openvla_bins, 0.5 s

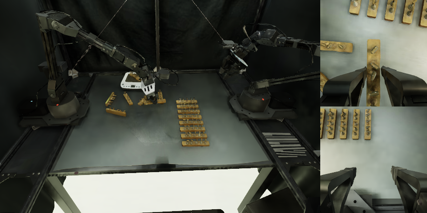R 319 -163 894, -57 65 50, -3 -63 78, 54. L -26 -29 883, 39 68 62, 19 60 -78, 22. Camera 588, -1 -79 -62

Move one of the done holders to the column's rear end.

128 128 128 128 128 128 255 174 108 150 128 138 136 0
